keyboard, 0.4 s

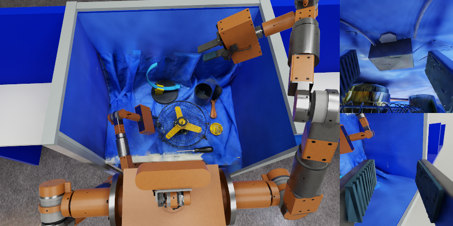R 115 567 438, -86 51 -4, -52 -85 6, 37. L -75 1210 422, 53 84 13, -23 0 97, 61. Camera 1238, 0 93 37, 100 0 0

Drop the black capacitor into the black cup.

L> d2 f4
